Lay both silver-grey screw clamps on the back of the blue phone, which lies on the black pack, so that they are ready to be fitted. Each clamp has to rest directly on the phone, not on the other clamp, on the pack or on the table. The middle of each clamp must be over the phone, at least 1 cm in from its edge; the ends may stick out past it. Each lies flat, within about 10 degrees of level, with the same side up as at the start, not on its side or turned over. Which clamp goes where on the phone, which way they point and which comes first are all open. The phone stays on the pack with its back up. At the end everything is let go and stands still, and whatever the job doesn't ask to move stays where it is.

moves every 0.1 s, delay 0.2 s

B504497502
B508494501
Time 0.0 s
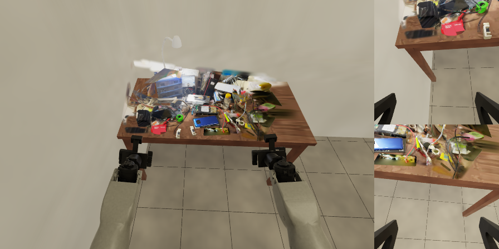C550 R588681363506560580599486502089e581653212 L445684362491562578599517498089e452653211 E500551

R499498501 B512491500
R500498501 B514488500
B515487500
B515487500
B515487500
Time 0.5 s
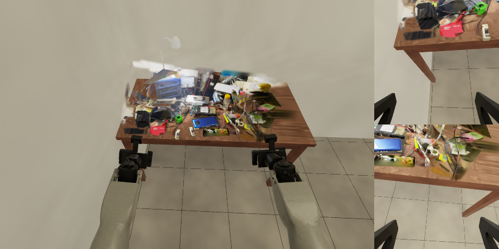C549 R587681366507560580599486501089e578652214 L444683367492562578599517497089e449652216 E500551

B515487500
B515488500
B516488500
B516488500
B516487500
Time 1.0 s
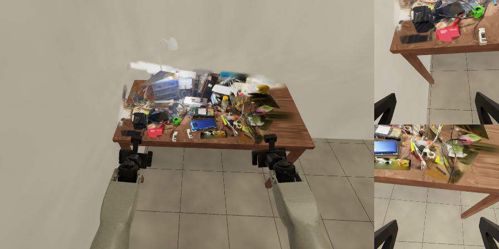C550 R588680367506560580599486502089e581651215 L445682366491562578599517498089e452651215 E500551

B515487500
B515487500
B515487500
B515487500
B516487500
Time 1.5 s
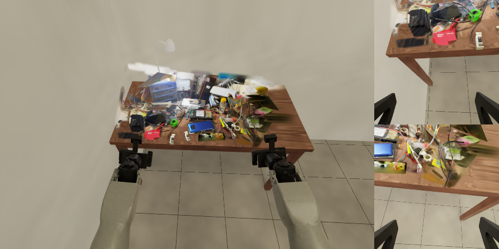C550 R589680365506560580599486503089e583651213 L446682364491562578599517499089e454651213 E500551

B516487500
B516488500
B515488500
B515488500
B515487500
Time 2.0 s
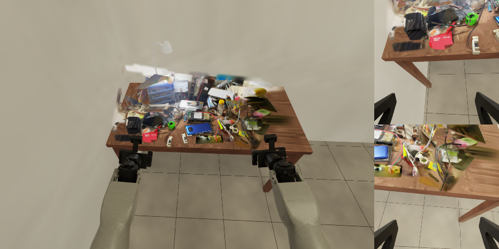C550 R585681366506560580599486503089e578653214 L442684365491562578599517499089e449653214 E500551

B515487500
B516487500
B516487500
B516487500
B515487500
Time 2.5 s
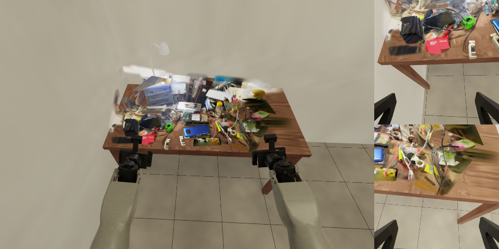C550 R587680365507560580599486501089e578652213 L445683367492562578599517497089e449652215 E500551

B515488500
B515488500
B515488500
B515487500
B515487500
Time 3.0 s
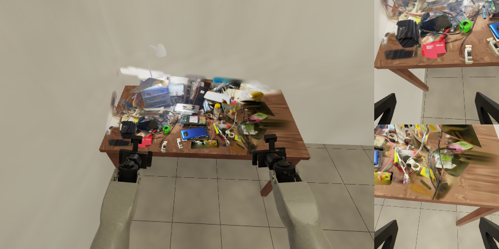C550 R586681362508560580599486500089e575653211 L444684366493562578598517495089e446653214 E500551

B516487500
B516487500
B516487500
B516487500
B515488500
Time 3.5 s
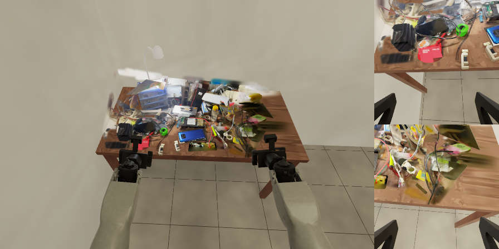C549 R586677364506560580599486502089e578649212 L443680364491562578599517498089e449649212 E500551

B515488500
B515488500
B515487500
B515487500
B515487500
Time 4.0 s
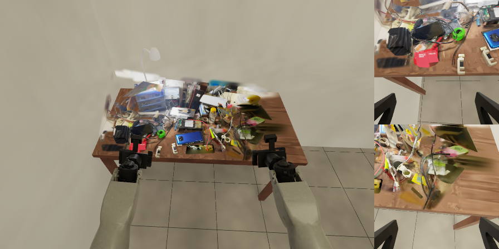C550 R588683363507560580599486502089e580654211 L446685363492562578599517497089e451654212 E500551

B516487500
B516487500
B516487500
B516488500
B515488500
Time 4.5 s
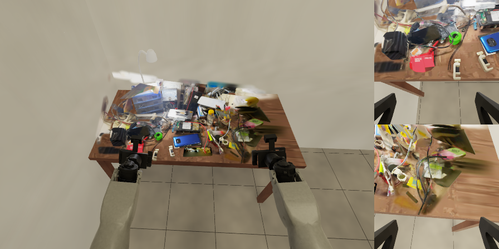C551 R589681365507560580599486502089e580652212 L446684365491562578599517497089e452652214 E500551

B515488500
B515487500
B515487500
B515487500
B515487500
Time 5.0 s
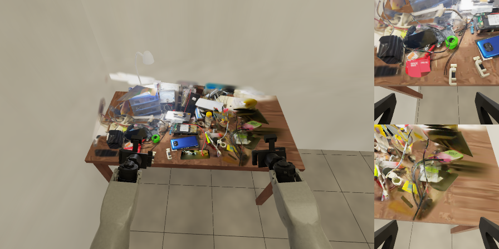C549 R588680368506560580599486503089e583651216 L446682365490562578599517499089e454651214 E500551

B515488500
B516488500
B516488500
B516487500
B516487500
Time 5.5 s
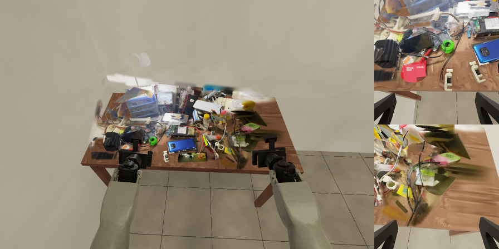C550 R589680367507560580599486502089e581652215 L446683367491562578599517498089e452652216 E500551

B515487500
B515487500
B515487500
B515487500
B515487500
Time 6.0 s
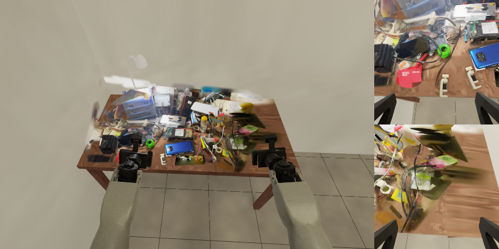C550 R588681367507560580599486502089e581652215 L445683366491562578599517498089e452652215 E500551

B516488500
B516488500
B516488500
B515487500
B515487500
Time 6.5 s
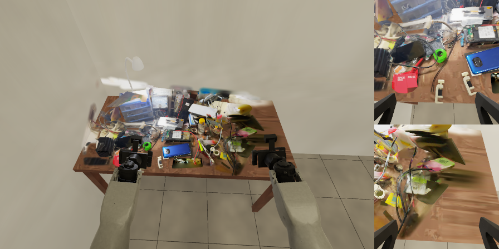C550 R586681365507560580599486501089e577652213 L443684365492562578599517497089e448652214 E500551

B515487500
B515487500
B515487500
B515488500
B516488500
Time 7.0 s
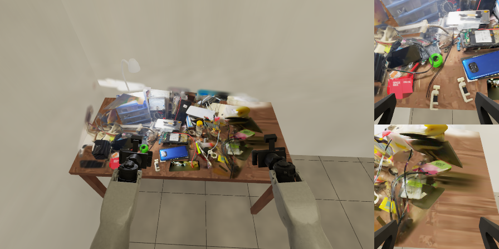C550 R591683363506560580599486502089e583654211 L448685362491562578599517498089e454654211 E500551

B516488500
B516487500
B515487500
B515487500
B515487500
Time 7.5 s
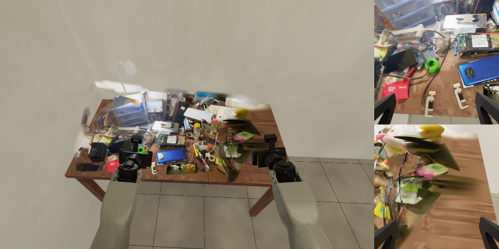C550 R584684369506560580599486503089e577655217 L441686368491562578599517498089e448655217 E500551

B515487500
B516487500
B512491500
B508494500
B504497500
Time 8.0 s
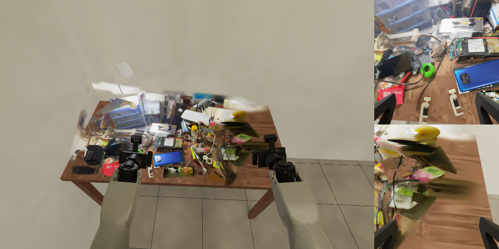C550 R585680365507560580599486501089e576652212 L442683366492562578599517497089e447652214 E500551

hold
hold
hold
L502510499497499499466
L504521497495497498466
L506533496490495496480
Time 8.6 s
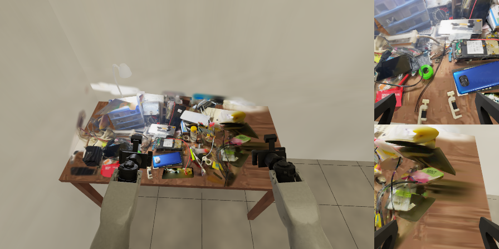C550 R589682366507560580599486502089e581653214 L446686365491563577599517498075e454653215 E500551

L508536497488494494500
L506525500491495496500
L505524500490495495500
L507531498486493494500
L503521500490495496500
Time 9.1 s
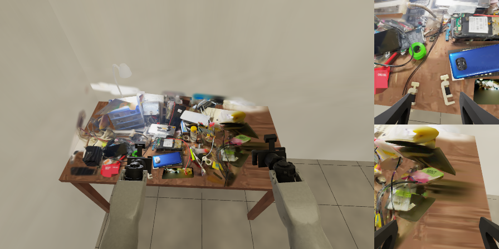C550 R589682366507560580599486502089e581653214 L448701363490576564599510504054e461653220 E500551

L509519502491495495500
L509527500487494494500
L505534499485493494500e456495526
Re500501500 L509525502488495494500e438496522
L501523501489496496500e438497521
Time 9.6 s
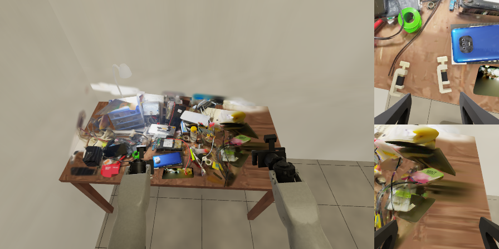C550 R589683366507560580599486502089e581653214 L451717361490589545599504515054e463652230 E500551

R499502500 L483525497489494499500e453496521
R499502500 L483523498491495500500e469497519
L489516502495498500500
L498510504498499500500
L504509503498499499500
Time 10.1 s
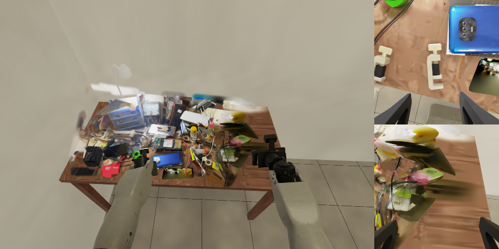C550 R589682366507560580599486502089e581653214 L450726361491594533598502520054e450650237 E500551

L504509502e492500509
L503509502498499499500e488499508
L497507503498499500500
L490506504498498501500
R500502500 L496503504
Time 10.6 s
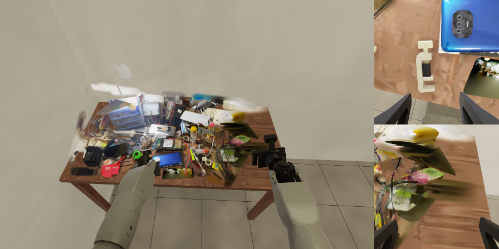C550 R589682366506560580599486502089e581653214 L453731361494596529598500521054e449649241 E500551

R500502500 L499502502e494501502
Le493502500
hold
L496501501
L497500501
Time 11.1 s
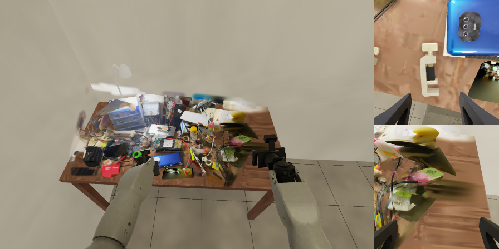C550 R589682366506560580599487502089e581653214 L453731362494596528598500521054e447649243 E500551

hold
hold
hold
hold
hold
hold
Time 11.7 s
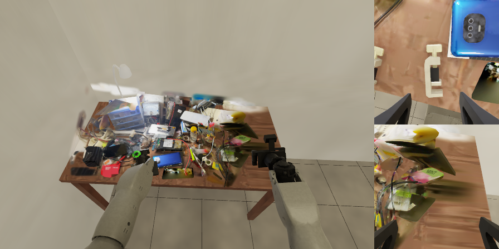C550 R589682366506560580599487502089e581653214 L452731362493596528598501522054e447648244 E500551

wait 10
L501502500
hold
hold
L500505501
L499507502
L499508503
L499508503e489498506
L499508503e486497507
L495508503500499500500
L491507504
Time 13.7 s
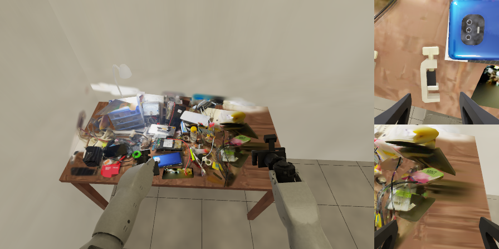C550 R589682366506560580599487502089e581653214 L454734363495596528598499521054e445647246 E500551

L496508503
L499506502e492498505
L500506502e490497506
L497507503
L493508504
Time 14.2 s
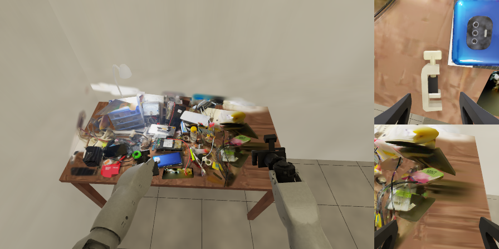C550 R589682366506560580599487502089e581653214 L453737364495596528598499522054e443646249 E500551

L496509503
L500506502
L500507501e493498506
L500508502e492497507
L496508503
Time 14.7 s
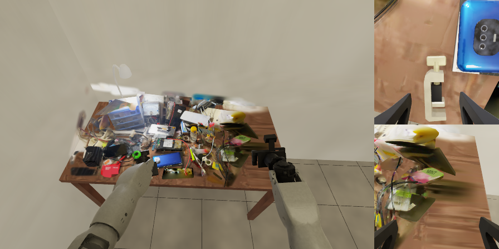C550 R589682366506560580599487502089e581653214 L451740365493596528597500523054e441645251 E500551

L493504504
L497502502
hold
hold
L500502499
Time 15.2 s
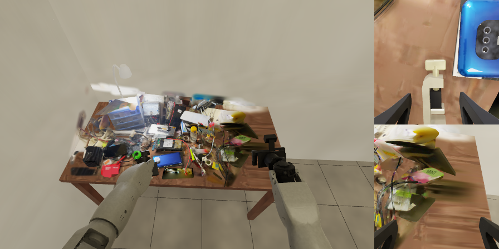C550 R589682366506560580599487502089e581653214 L450741366493596528597500523054e440644253 E500551

L500502499
L500502499
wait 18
L501502500500499500460
L500502501500499500460
L500502500500499500460
L500502500500500500478
L500502499500500500478
L500502500500500500478
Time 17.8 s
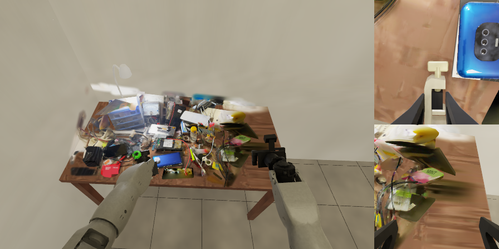C550 R589682366506560580599487502089e581653214 L450741367493596528597500523023e440644253 E500551

L501492500
L501481501
L514473509
L524471516
L532480520e510496517
L540487524501502498490e513494524
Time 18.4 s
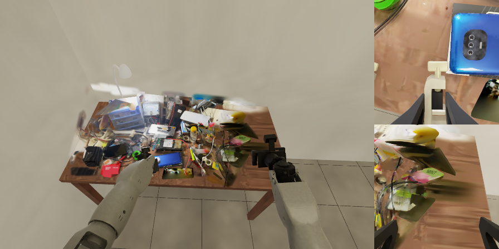C550 R589682366506560580599487502089e581653214 L452733368491596527597503524023e441644254 E500551

L536490527501503499490
L518494519
L522498518
L525503519
L531506519500501501490e521488528
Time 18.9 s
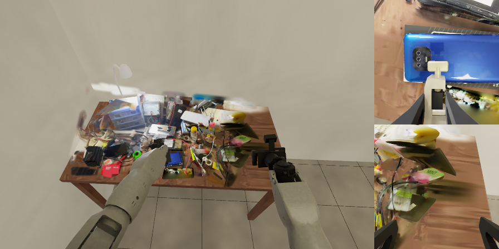C550 R589682366506560580599487502089e581653214 L468728378494596529598500522023e449641263 E500551

L530501516e515490522
L522500518
L514505517501500499490
L510509512
L513507510
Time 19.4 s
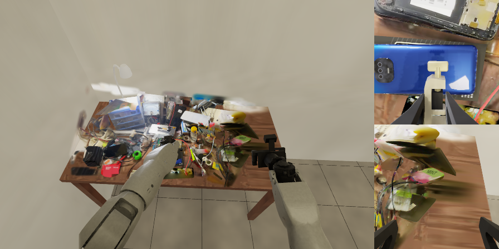C550 R589682366506560580599487502089e581653214 L479731385494596528598500521023e457636272 E500551

L514505508
L510502507
L506503505
L503506504
L502508502
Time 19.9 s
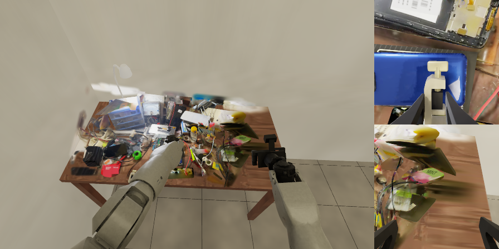C550 R589682366506560580599487502089e581653214 L484734387494596528598500521023e464632278 E500551

L502507503
L504506504
L506504504
L504503501
L501501501
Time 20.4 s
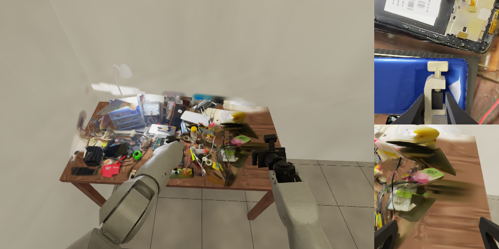C550 R589682366506560580599487502089e581653214 L484737389494596529598500521023e468629282 E500551

hold
L500502500
L500502500
L499502500
L499502499
L500502499
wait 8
L500502500
L500502500
hold
L499502500
hold
hold
L499502500
L499502500
L500502500
L500502499
hold
L500502500500501500533
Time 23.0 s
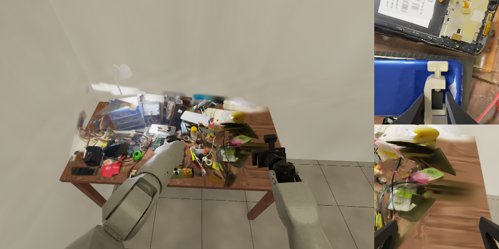C550 R589682366506560580599487502089e581653214 L485737389494596529598500521023e469628283 E500551

L501501500500501500533
L501501500500500500528
L500501501500500500508
hold
hold
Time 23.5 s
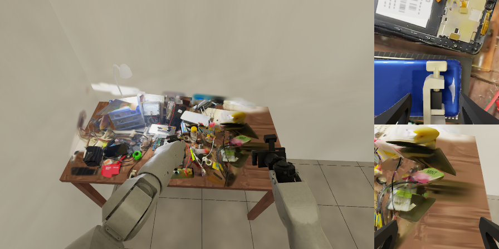C550 R589682366506560580599487502089e581653214 L485737389494596529598500520054e469628283 E500551

hold
L499493497
L498485493
L486482485
L472485475499502500500
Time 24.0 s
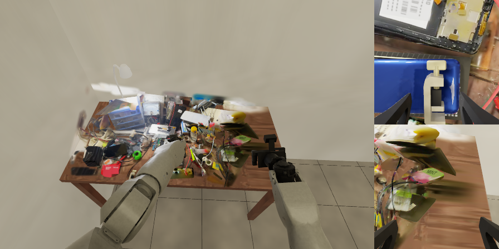C550 R589682366506560580599487502089e581653214 L487732390494595530598500519054e464631279 E500551

L463492472499503501500
L460496475500504501500
L464497478500504501500
L466497481500504500500
L465499481499505500500e453498484
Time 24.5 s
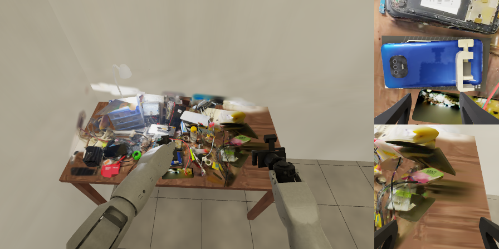C550 R589682366506560580599487502089e581653214 L472726379495595529599501514054e445639265 E500551

L465499481499505500500e451494487
L459500482500506501500
L454499486501505502500
L458502484500505502500
L464506480499506501500e459487489
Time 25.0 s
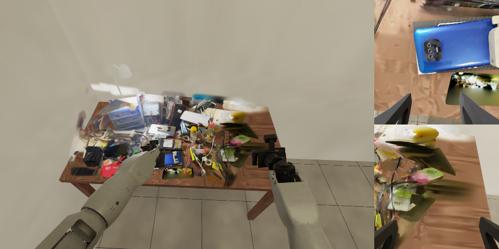C550 R589682366506560580599487502089e581653214 L456723371499595530600500505054e426637257 E500551

L465507480499506501500e459484491
L462504484500505501500
L457502490501503501500
L463503492501503501500
L473506489500503501500e477486497
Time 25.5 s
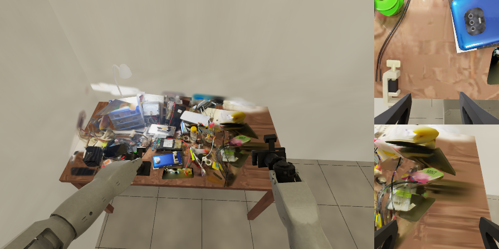C550 R589682366506560580599487502089e581653214 L440726362502596529600500496054e409631252 E500551

L481506491500503501500e481487500
L488503495
L487499503
L490501504
L491505500501501500500
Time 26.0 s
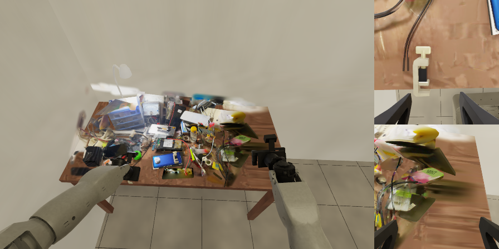C550 R589682366506560580599487502089e581653214 L431729357501596528600501492054e401626250 E500551

L491506499e492493505
L491506498e492492506
L490502502
L489499506501500500500
L493501503
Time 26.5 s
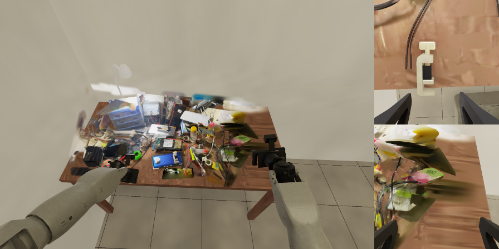C550 R589682366506560580599487502089e581653214 L428732356502596528600501490054e399624251 E500551

L496501501
L498502500
L500502500
hold
hold
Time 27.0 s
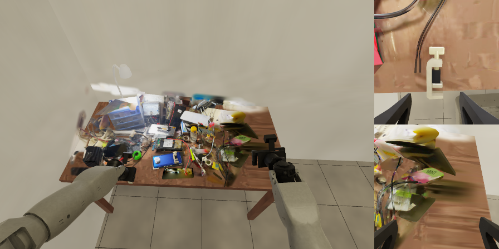C550 R589682366506560580599487502089e581653214 L426731357502596528600500490054e398623252 E500551

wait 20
L500504501
L500507501
L500509502500501500500
L503508502
L503508503
L502507503
L501508503500501500500e502499508
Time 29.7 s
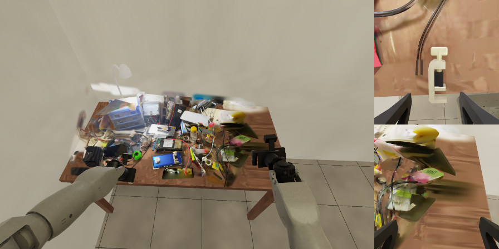C550 R589682366506560580599487502089e581653214 L425734358503596528599500489054e400624254 E500551

L502509503e502499509
L501504504
L500502506
L501505505
L502508503
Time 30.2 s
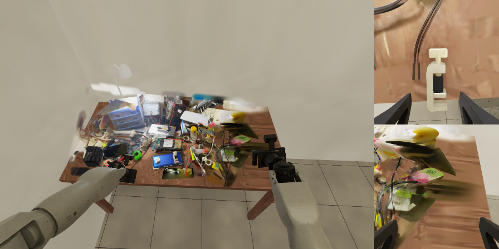C550 R589682366506560580599487502089e581653214 L425737358503596528599501488054e401624256 E500551

L502508503
L503506502
L502507502
L502507502
L502508502
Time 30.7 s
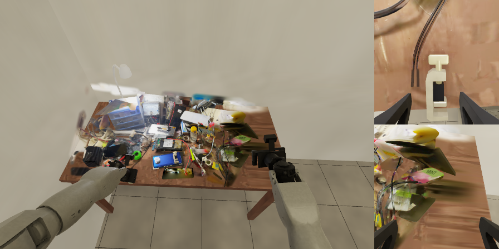C550 R589682366506560580599487502089e581653214 L425740359503596528599500488054e404625258 E500551

L502505501
L502503501
L502501501
hold
hold
